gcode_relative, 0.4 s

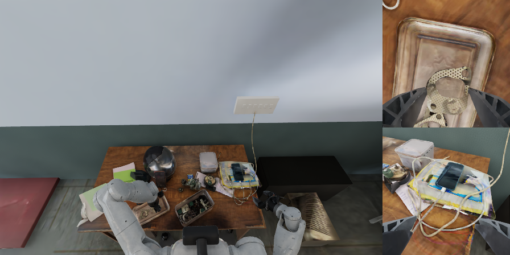R 354 -412 180, 74 30 -60, 38 -93 0, 79. L 342 274 47, -1 -2 -100, -80 -61 2, 54. Camera -71 31 1301, 68 -1 -74, -2 -100 0

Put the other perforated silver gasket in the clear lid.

T2 G91 G1 X2.2 Y9.1 Z-22.9 A0.2 B0.0 C0.4 S44.9
